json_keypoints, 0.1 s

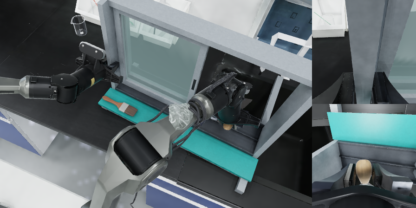R 394 -524 152, 20 -24 -95, 8 97 -23, 26. L 440 -106 169, 91 -9 -41, -10 -100 0, 15. Camera -34 -440 817, 51 18 -84, 39 -92 4
{"right": {"points": [369.9, -494.6, 266.2, 391.8, -545.9, 157.6, 395.3, -501.4, 146.9]}, "left": {"points": [331.2, -95.0, 217.8, 438.5, -123.2, 168.7, 441.9, -88.0, 168.6]}}

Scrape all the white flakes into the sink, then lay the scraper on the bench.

{"right": {"points": [350.0, -501.8, 256.8, 377.0, -540.4, 146.0, 378.5, -521.0, 141.4]}, "left": {"points": [331.2, -95.0, 217.8, 439.2, -115.6, 168.7, 441.2, -95.7, 168.6]}}
